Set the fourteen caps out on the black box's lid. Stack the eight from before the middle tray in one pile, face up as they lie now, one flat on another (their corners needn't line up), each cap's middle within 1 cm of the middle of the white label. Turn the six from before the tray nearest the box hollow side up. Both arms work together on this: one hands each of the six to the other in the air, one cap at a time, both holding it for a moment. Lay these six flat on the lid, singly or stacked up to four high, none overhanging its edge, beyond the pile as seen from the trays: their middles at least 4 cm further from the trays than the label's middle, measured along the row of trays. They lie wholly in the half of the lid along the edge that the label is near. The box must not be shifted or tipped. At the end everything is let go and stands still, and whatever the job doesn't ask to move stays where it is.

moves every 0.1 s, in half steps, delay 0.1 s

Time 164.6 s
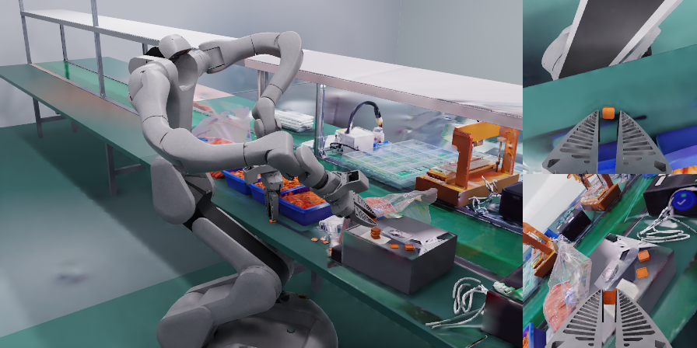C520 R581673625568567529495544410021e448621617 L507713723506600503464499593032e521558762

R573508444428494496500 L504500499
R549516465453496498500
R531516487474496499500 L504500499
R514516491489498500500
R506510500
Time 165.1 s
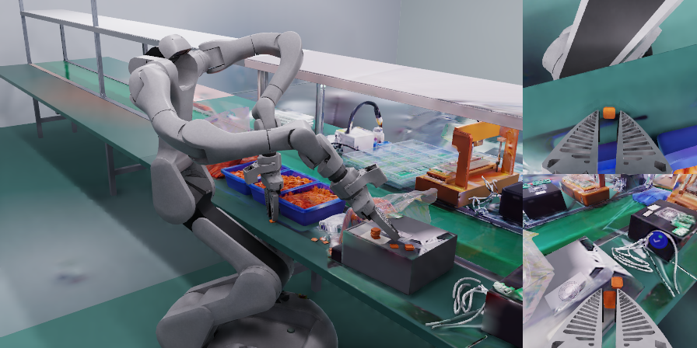C520 R593678613568574499499500400021e457618622 L507713722506600503464499593032e521558762

R504506501
R503504501
hold
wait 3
R500506500 L503504501
R500512500 L503510501
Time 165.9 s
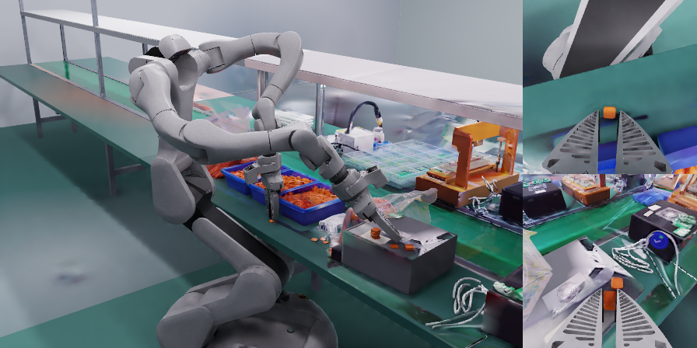C520 R594679613568573499499499400021e457618622 L508714723507600503464499593032e521559762

R498516501 L499510498
R496518501 L493510498
R496516501 L496508499
R496514501 L496506499
R496512501 L496504499
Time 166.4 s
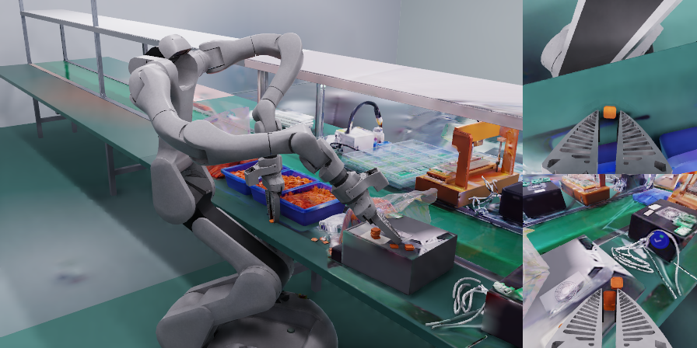C520 R594681613568573499499499400021e457618623 L509715723507600503464500593032e522560762

R496510501 L495504498
R498508501500500500514 L496504499499502503495
R498508501500500500512 L496504499499502503495
R496508501500500500507 L496500499499500503494
R498506501 L497500499500500500494
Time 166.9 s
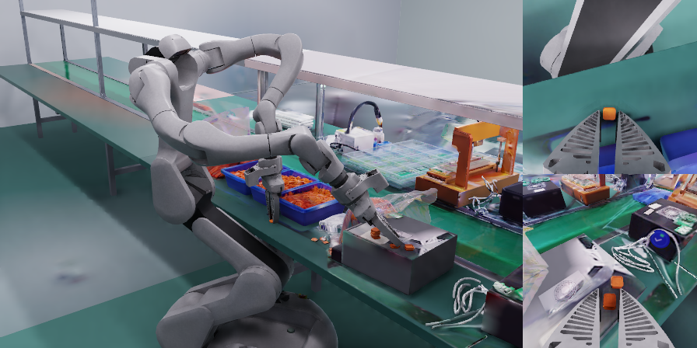C520 R594682614568573499499499400031e457619623 L508716723506600503464500593027e522560762

L497500499500500500494
L499500498500500500494
L498500501500500500494
L498500501500500500494
L498500501500500500495
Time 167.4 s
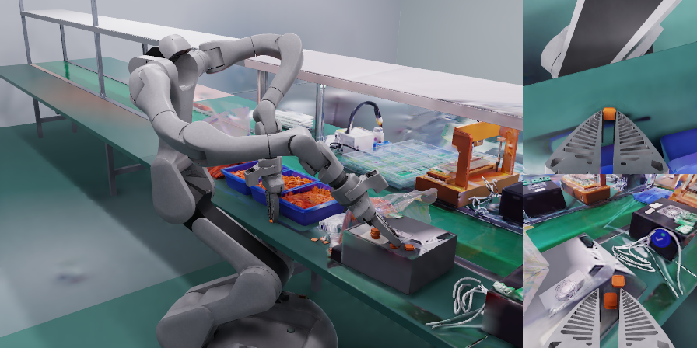C520 R594682614568573499499499400031e456619623 L508716722506600503465500594019e522560762

L500500500500500500495
L500500500500500500507
R500496500 L500496500
R500492500 L497494499500500500508
R495478504504500501500 L499478496
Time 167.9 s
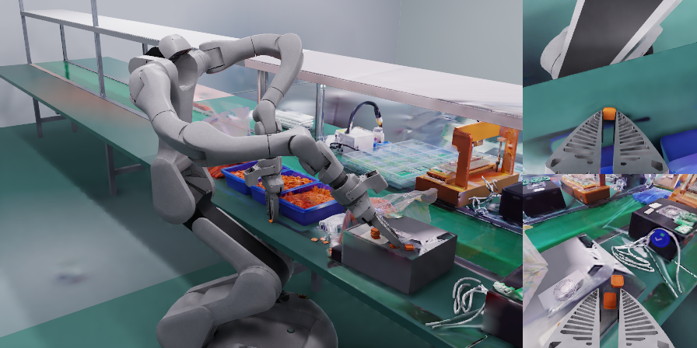C520 R594682613569573499499499400031e456619622 L508716722506600503465500594019e521559762

R492466507509502501500 L501466496
R474452522530502500500 L503452486501498502500
R457450539548502498500 L506442476501496502500
R428462549568504499500 L513434459500486506500
R411472560583506500500 L518432449499476509500
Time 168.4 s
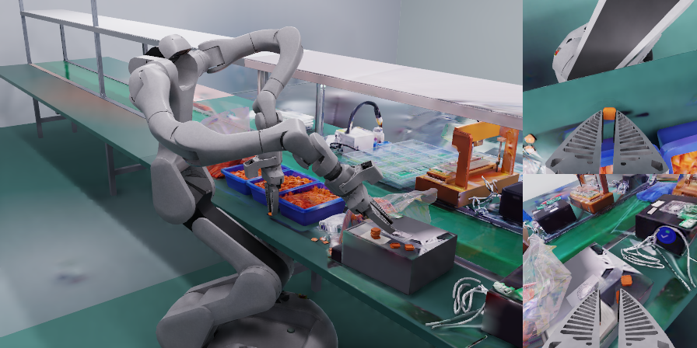C520 R588672619570570516498525403031e451619619 L507705718504600503462499593020e520553764

R403482561588506502500 L524432442498466513500
R401490561588506502500 L524434442500462517500
R402496563589510500500 L525434440498458518500
R402506563589512500500 L523436441499458520500
R403524562589516500500 L525436446500456519500
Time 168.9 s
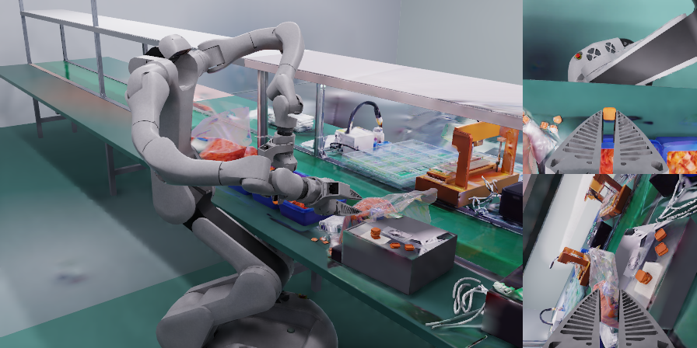C520 R567663636574537556495586449031e432629616 L511688703490599501436493577020e519548766

R408526563589518500500 L525436444500456519500
R406532570589518500500 L523438445500456519500
R409526571591520499500 L524438442500458519500
R409524571593520498500 L522438443500458519500
R411520571593520498500 L522438443500458519500e498506477
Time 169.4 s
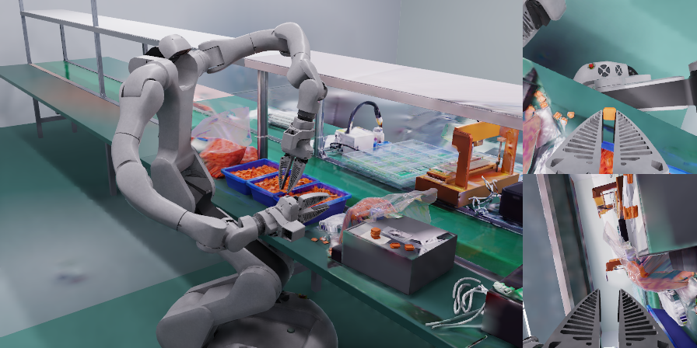C520 R545666652583489554496597526031e407648632 L517671688474596493414480547020e518548762

R413516572593520498500 L519446453500462517500e497506480
R411514579592520496500e432538648 L514456461499468515500
R420504572588520496500e442524646 L508470476501480508500
R428498566584520497500 L503484486502488506500
R453486547559514498500 L498492494
